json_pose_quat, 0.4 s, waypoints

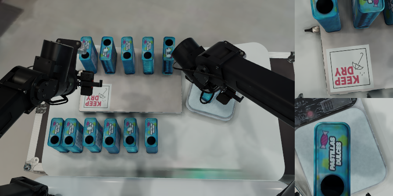R 319 -142 151, 32 -27 -91, -61 -79 1, 55. L 312 224 180, 46 -4 -89, -10 -100 -1, 51. Camera 0 1 872, 36 5 -93, 3 -100 -4
{"right": {"position": [0.319, -0.142, 0.151], "rotation": [0.076, 0.924, -0.316, 0.200], "gripper": 0.055}, "left": {"position": [0.312, 0.224, 0.180], "rotation": [0.008, 0.970, -0.049, 0.239], "gripper": 0.051}}

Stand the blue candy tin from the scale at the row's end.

{"right": {"position": [0.344, -0.159, 0.116], "rotation": [0.074, 0.924, -0.316, 0.201]}, "left": {"rotation": [0.008, 0.970, -0.049, 0.238]}}
